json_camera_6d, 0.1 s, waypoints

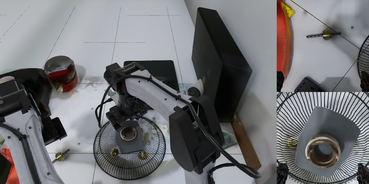R -43 112 744, -6 63 77, 82 -41 41, 83. L -285 157 614, -14 50 85, 83 -40 38, 93. Camera 745, 0 -70 -72
{"right": {"position": [-0.043, 0.112, 0.744], "rotation": [-0.573, -0.656, 0.491, 0.817, -0.410, 0.405], "gripper": 0.083}, "left": {"position": [-0.285, 0.157, 0.614], "rotation": [-0.536, -0.763, 0.360, 0.832, -0.405, 0.380], "gripper": 0.093}}

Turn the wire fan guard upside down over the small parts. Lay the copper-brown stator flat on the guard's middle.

{"right": {"position": [0.002, 0.102, 0.713], "rotation": [-0.570, -0.682, 0.458, 0.817, -0.415, 0.400], "gripper": 0.084}, "left": {"position": [-0.283, 0.160, 0.614], "rotation": [-0.539, -0.752, 0.380, 0.832, -0.404, 0.381], "gripper": 0.094}}
